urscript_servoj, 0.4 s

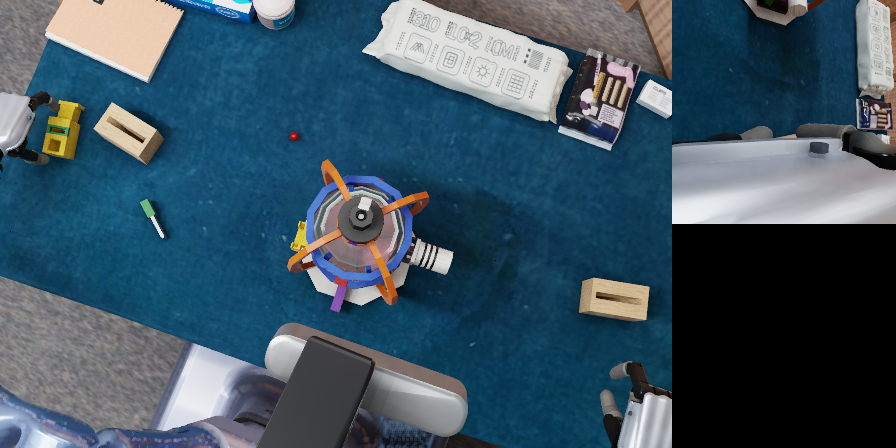R joints 19 -46 -22 -115 -85 105 6, 307 -385 284, 39 52 -76, 88 2 47, 19, tips -23 86 131, -28 124 131, -29 84 76, -47 87 73, -63 88 64. L joints -4 -86 -54 -39 144 35 -50, 395 574 65, 18 -48 -86, 98 18 10, 76, tips 33 62 138, 38 155 134, 36 85 76, 53 87 71, 71 91 66. Camera 214 -22 1363, 16 6 -99, 35 -94 0
servoj([0.3301, -0.7984, -0.3836, -2.0142, -1.4830, 1.8330, 0.1126]) # right
rq_move(206) # right
set_thumb([-0.023, 0.086, 0.131]) # right
set_index([-0.028, 0.124, 0.131]) # right
set_middle([-0.029, 0.084, 0.076]) # right
set_ring([-0.047, 0.087, 0.073]) # right
set_little([-0.063, 0.088, 0.064]) # right
servoj([-0.0667, -1.5040, -0.9357, -0.6737, 2.5182, 0.6185, -0.8680]) # left
rq_move(57) # left
set_thumb([0.033, 0.062, 0.138]) # left
set_index([0.038, 0.155, 0.134]) # left
set_middle([0.036, 0.085, 0.076]) # left
set_ring([0.053, 0.087, 0.071]) # left
set_little([0.071, 0.091, 0.066]) # left

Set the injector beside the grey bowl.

rq_move(188) # right
set_thumb([-0.023, 0.087, 0.131]) # right
set_index([-0.028, 0.123, 0.131]) # right
servoj([-0.0792, -1.5387, -0.9388, -0.6460, 2.5180, 0.6256, -0.8482]) # left
rq_move(40) # left
